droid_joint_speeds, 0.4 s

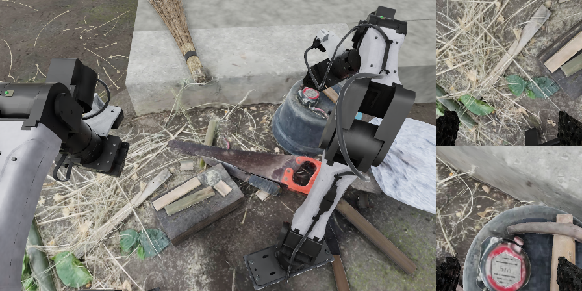R joints -43 110 104 -64 -31 -53, 379 -441 247, 56 18 -81, 27 -96 -3, 73. L joints -20 80 89 -85 -3 10, 255 133 297, 25 -2 -97, -48 -87 -10, 74. Camera -100 7 795, 53 -18 -83, -32 -95 0

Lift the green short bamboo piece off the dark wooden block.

[-0.01, -0.03, 0.07, -0.21, -0.11, -0.25, 0.22, -0.40, 0.24, 0.01, 0.00, -0.06, 0.06, 0.29]
